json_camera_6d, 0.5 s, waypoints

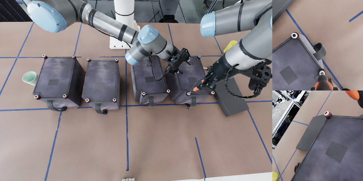R 273 -126 636, 75 35 56, -59 73 35, 56. L 285 -27 490, -8 38 92, -55 76 -36, 33. Camera 705, 5 -41 -91
{"right": {"position": [0.273, -0.126, 0.636], "rotation": [0.285, 0.591, -0.755, -0.592, 0.728, 0.347], "gripper": 0.056}, "left": {"position": [0.285, -0.027, 0.490], "rotation": [0.832, 0.536, -0.147, -0.550, 0.756, -0.356], "gripper": 0.033}}

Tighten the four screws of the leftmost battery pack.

{"right": {"position": [0.271, -0.125, 0.638], "rotation": [0.286, 0.594, -0.752, -0.596, 0.724, 0.346], "gripper": 0.056}, "left": {"position": [0.282, -0.024, 0.493], "rotation": [0.212, 0.911, -0.355, -0.976, 0.178, -0.126], "gripper": 0.010}}
